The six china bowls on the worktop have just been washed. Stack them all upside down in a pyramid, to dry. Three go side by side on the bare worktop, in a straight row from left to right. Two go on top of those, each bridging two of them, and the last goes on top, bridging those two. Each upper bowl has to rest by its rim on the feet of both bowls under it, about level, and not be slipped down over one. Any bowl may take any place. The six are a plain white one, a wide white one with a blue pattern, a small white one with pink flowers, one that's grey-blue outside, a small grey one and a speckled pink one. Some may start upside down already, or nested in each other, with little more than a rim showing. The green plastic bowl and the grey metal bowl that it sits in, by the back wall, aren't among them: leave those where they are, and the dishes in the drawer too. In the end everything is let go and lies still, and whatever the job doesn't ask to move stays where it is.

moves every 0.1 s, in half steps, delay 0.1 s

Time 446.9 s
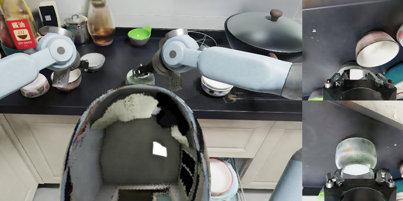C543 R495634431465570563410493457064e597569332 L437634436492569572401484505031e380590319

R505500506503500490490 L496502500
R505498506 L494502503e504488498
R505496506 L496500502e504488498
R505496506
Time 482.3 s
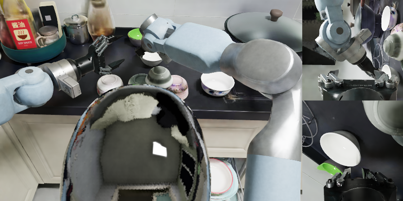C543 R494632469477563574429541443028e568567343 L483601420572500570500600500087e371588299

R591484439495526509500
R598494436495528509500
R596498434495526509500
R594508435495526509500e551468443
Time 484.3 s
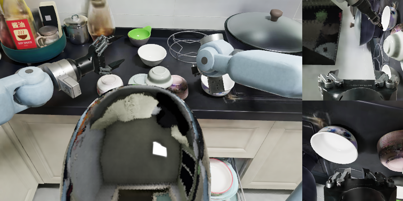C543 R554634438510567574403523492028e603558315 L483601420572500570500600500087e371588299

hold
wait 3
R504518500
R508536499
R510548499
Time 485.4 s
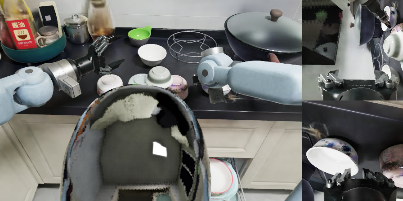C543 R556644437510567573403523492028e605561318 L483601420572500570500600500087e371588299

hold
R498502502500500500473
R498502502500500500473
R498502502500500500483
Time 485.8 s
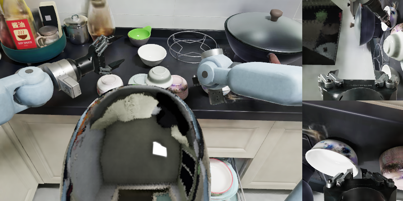C543 R556645437510568573403523492011e605561318 L483601420572500570500600500087e371587299

hold
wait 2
R500494500 L519500512
R500488500 L539498524
R496462500500500504497 L564494542
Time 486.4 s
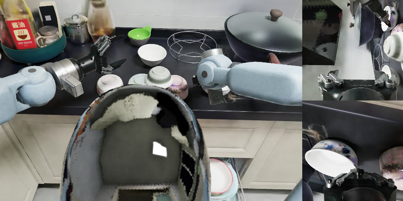C543 R556645437510568573403523492004e605561318 L485601421572501570500600499087e373585302

R492436503503500510497 L582492556
R472416505507498531497 L573494549
R456416500507498550497 L552494537e537494553
R454416498508498558497 L522496522e515504527
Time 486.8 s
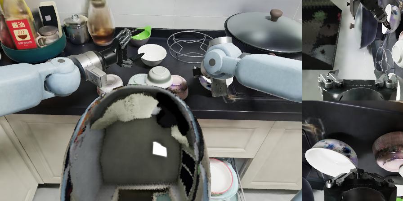C543 R552635437498568573401507491004e609562313 L500600430572501569499600499087e383578315

R450414501508496558497e559548470 L505498508
R454418498506498558497e554552477 L496498502
R452420499506498558497
R452420499508496558497
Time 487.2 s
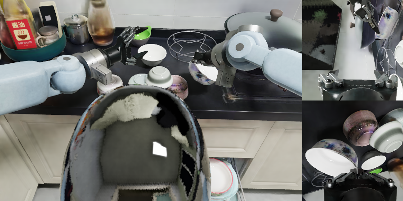C543 R541620436470559575407466489004e620571307 L502600432572501570500600499087e385579318

R452418499508496558497
R453422496506498558497
R451422495506498558497
R451424493505496556497
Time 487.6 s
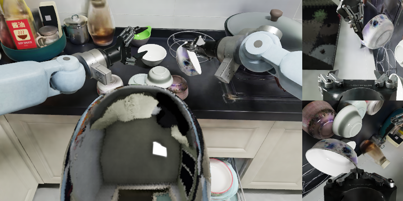C543 R531604435447538576429431486004e626578305 L502600432572501570500600499087e385579318

R451424491505496556497
R453426492505496554497
R453432491505496552497
R467450493503498536497e504526516
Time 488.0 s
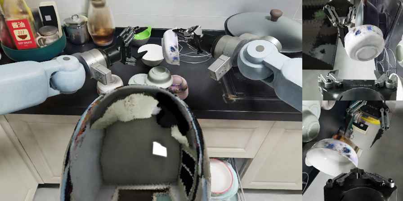C543 R522590434435511575463409482004e628584306 L502600432572501570500600499087e385579318

R479468492504498522497e503520512
R491478495503498512497
R498490496
R500490498
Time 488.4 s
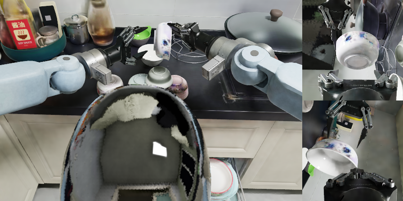C543 R518586434434501575476405481004e628587308 L502600432572501570500600499087e385579318

R502490500
R502488500
R502488498
R500488498
R500490498
R500490498
R500490498
R500490498
R500490498
R500490498
R502494498
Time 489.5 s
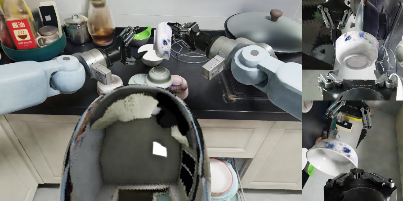C543 R518585434433501575476405480004e628587308 L502600432572501570500600499087e385579318

R502496500
hold
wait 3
L516500498
L534498497500500502500
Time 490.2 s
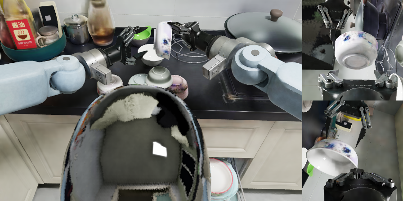C543 R518585434433501575477405480004e628587308 L502599432571501570500600500087e385578318

L538500496
L526502497
L510504501
L504502502
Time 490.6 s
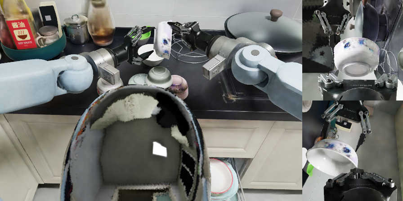C543 R518585434433501575477405480004e628587308 L507599432572501570498600500087e388577321

L504502502500502498460
L504500502500502498460
L502502500500500500460
L502500500500500500460
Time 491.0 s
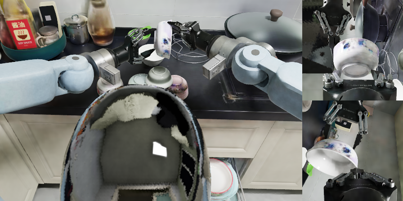C543 R518584434433500575477405480004e628587308 L508599432572501569499600500073e388577321

L502500500500500500460
L502500500500500500460
R500500500500500500528
R502500500500500500529
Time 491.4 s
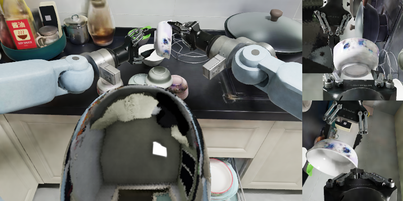C543 R518584434433500575477405480006e629587308 L508599432572501570499600500073e388577321

R522496498500500500522
R540496498498500500506
R554508517499502492500 L482504500503502512490
R555522531501500486500 L462508498504504524490
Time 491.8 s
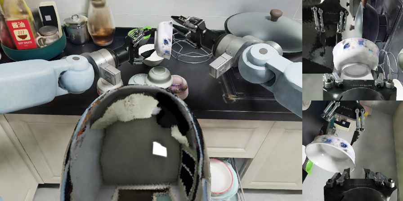C543 R522582433433500574476405479031e630588307 L508600431572502569497600500073e388576320

R535554567504498476500 L434508498508504541490
R509580596506498463500 L419512498511506555490
R492602605504496459500 L430512501512506557490
R494596607506496461500 L446518503512506557490
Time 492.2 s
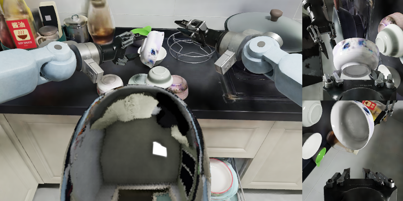C543 R526593446431511572458413473031e625586313 L496605430572523566464593506073e386572312

R499598611506498459500 L464524501512508557490e517470488
R496596609506498459500 L468524503512506557490e522470496
R498594609506498459500e422512586 L474524501512506557490
R500596608506498459500e416522585 L476522498510508559490
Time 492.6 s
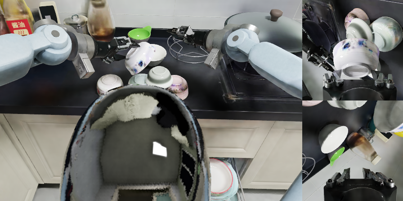C543 R522611467434527570435432466031e610583331 L488612430560547565429568515073e389565309

R498588605506498463500 L470528501510508559490
R498584601508498463500 L468526503512508557490e538466502
R505564576505500471500 L470528501509506555490e539470504
R509544549502502482500 L476524498509506553490
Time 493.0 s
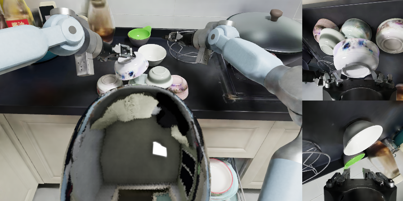C543 R519628486441540570421453460031e592588346 L482618430539564566408531524073e398556309

R513518527501502492500 L486516497508506539490
R505512510 L490512499505504526490
R504508502 L490508501501500512490
R502510500 L496502500
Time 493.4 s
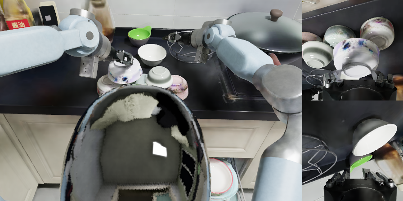C543 R520630491443542571419458460031e587590349 L479621429524569568404506528073e404552310

R500510500 L496498500
R500510500 L496498502
R500510500 L496498502
R500510498 L496500502
R500510498 L496500502
R500508500 L496498502
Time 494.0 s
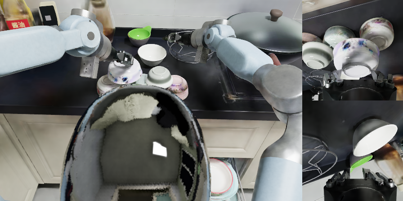C543 R520631491443542571419458460031e587590349 L479622429524570568404505528073e405551310

R502506500 L496498502
R502506500 L496500502
R502506500 L496500502
R502506500 L496498502
R502506500 L496498502
L496500502
L496500502
L496498502
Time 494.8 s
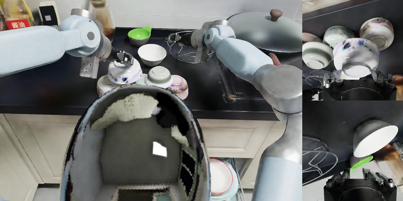C543 R520631491443543571419458460031e587590349 L479622429524570568404505528073e405551310

L496498502
R498516496506500501500 L496510502
R495532492511500505500 L496522504500500502490
R491552487505500506500 L496530502
R485552487502500504500 L496532502
R483534492 L498522502
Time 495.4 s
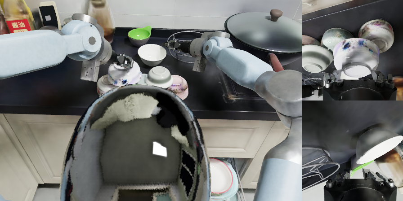C543 R520638490443537573419458458031e590593349 L479625430523570568404504528073e405552311

R489522493 L496516500
R496506498 L498506502
hold
R502500500500500500470 L498502502500500500514
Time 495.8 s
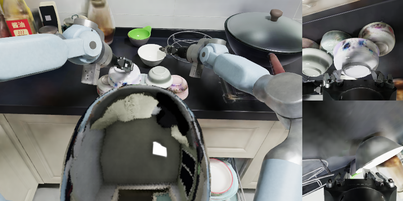C543 R517642489442537573420458458031e590594349 L479628430523570568404505528073e405553312

R500500500500500500470 L498502502500500500514
R500500500500500500480 L498502502500500500512
R500500500500500500496 L498502502500500500505
R500500500500500500495 L496502502
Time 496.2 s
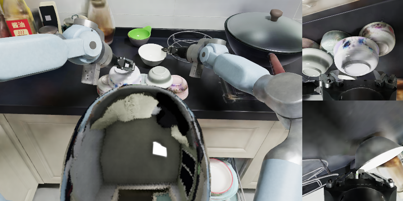C543 R517642489442537573420458458006e590594349 L479628430524570568404505529085e405553312

R500500500500500500495 L498502500
R500494500 L496478498
R500488500 L494454497
R497462494497500506495 L461432476
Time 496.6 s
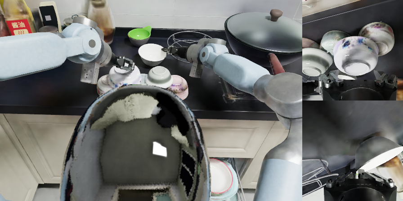C543 R518642489442537573420458458006e591594349 L478626429524570567404505529085e403553310

R495438488493500513495 L431428450
R485428473481502530495 L410430438
R478440458468504545495 L407436433
R475450450465504550495 L411436434
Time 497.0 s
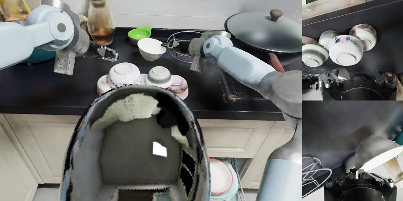C543 R516634484438537569427441465006e594592347 L464612420524570567404505529085e394554296

R473452448467504549495 L416440438e459520412
R471454447467504549495 L439456456e500486420
R471456445465502550495 L459470472
R471454445465502550495 L475488486
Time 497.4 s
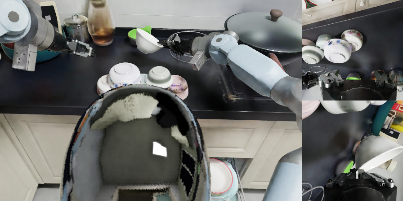C543 R511626474428530563453413488006e601594342 L451601409525569568405505529085e388555280

R473452446467502549495 L487498495e528472477
R473454446467502549495 L496504498e532470483
R473456446465502550495 L494500499
R473456446465502550495 L496502498
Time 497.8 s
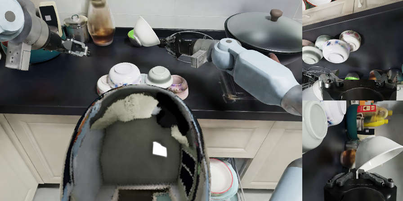C543 R507619463421519558488402515006e609597338 L448600408524570568404505529085e393550275

R473454444465504550495 Le527478489
R473456444465504550495e532534479 Le535472485
R470454441465502550495e528536479 L494500499
R470456443465500550495 L494502499
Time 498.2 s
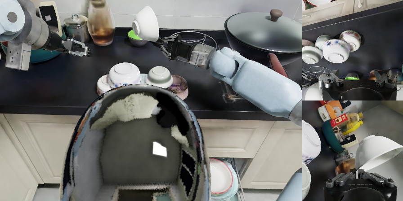C543 R502612453419505558523412541006e615603334 L449600408524570568404505529085e398547273

R470452443467502549495 Le527480491
R473454444467504549495 Le537474488
R472454440467502549495 L494502501
R472464442464498548495 L496502500
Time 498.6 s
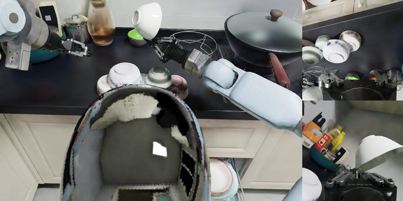C543 R496604442421491561553440560006e619608330 L449600408524570568404505529085e402544271

R474472444464496548495 Le529482493
R477492450466494547495 Le537478490
R479508452466490547495 L494500499
R482528458464484546495 L496500498
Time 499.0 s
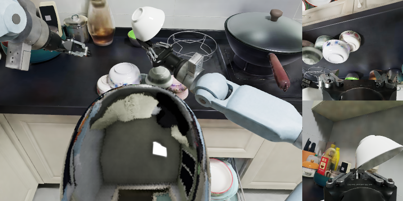C543 R491601431424481563565479573006e621615329 L449601408524570568404504529085e407541270

R484538463466482545495 Le529484493
R487546467466480545495 Le537480492
R485550465464480546495 L494502501
R485544467466480545495 L496502500
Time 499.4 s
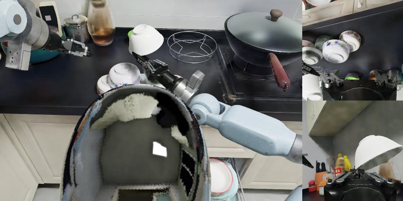C543 R487610424424471559555521581006e621625328 L449600408524570568404504529085e411538269

R483544466470480543495e487526509 Le528488495
R490530477479488530495e489502511 Le538484494
R490522485486492517495 L494500499
R495498490495496511495 L496500498
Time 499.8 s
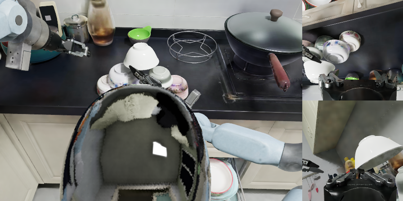C543 R485618418427463557537549579006e619631329 L449601408524570568404505529085e415537269

R498496496e498494504
R500492500e500488504
R498492498
R500492500
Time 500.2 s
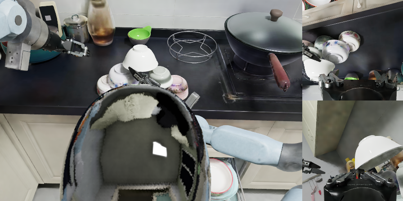C543 R484619417427462557535551578006e619631330 L448601408524570568404504529085e416537268

R500492500
R500492500
R500492500
R500492500
R500492500
R500494500
R500496500
hold
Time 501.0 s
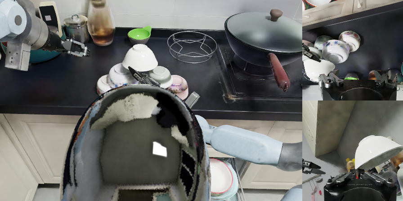C543 R484619417427462557535551579006e618631330 L448601408524570568404505529085e416537268

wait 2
R500510504498500502495
R503524508496500504495
R503528510
R503522508e497486508
R500512502e497480508
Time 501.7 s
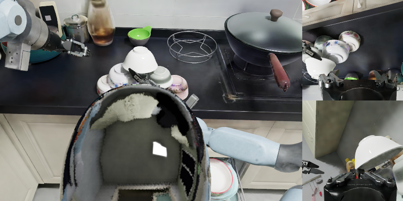C543 R484621418428461557533553578006e618632331 L448601408524570568404505529085e416537268

R500508500
R500506502500500500516
R502506502500500500516
R502510504498502498513
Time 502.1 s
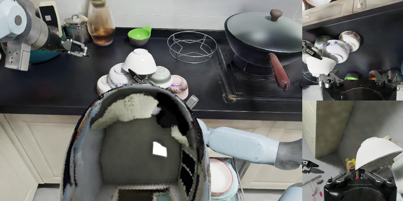C543 R484622417428460557533553578013e617630332 L448601408524570568404505529085e416537268

R503512506
R502510504
R502510502e500488502
R504514498e500488502
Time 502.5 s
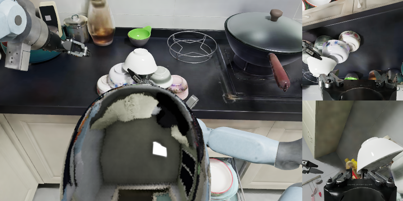C543 R485622418428461558534553578021e617630332 L448601408524570568404505529085e416537268

R503518494
R507526487
R510532483
R512536479
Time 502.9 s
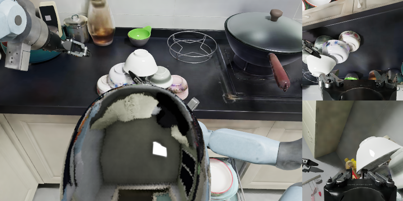C543 R486624416428461558534553578021e618629331 L448601408524570568404505529085e416537268

R510536479
R510536479
R510538481
R510532459
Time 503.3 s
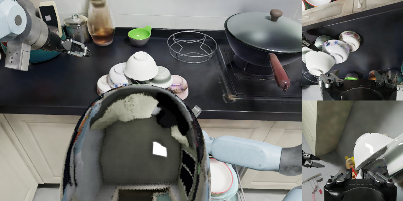C543 R488629412428461558534553578021e620630329 L448601408524570568404505529085e416537268

R508526435e520492478
R501520403496498498531e523488472
R497512384498498498531
R497508402498498500522
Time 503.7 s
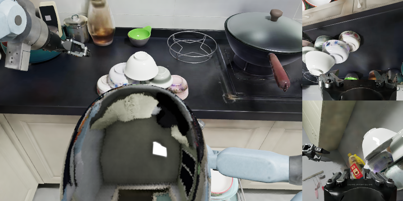C543 R489632398428461558534552578038e624630324 L448601408524570568404505529085e416537268

R497510430496498500506
R501506468
R501506490
R502508502
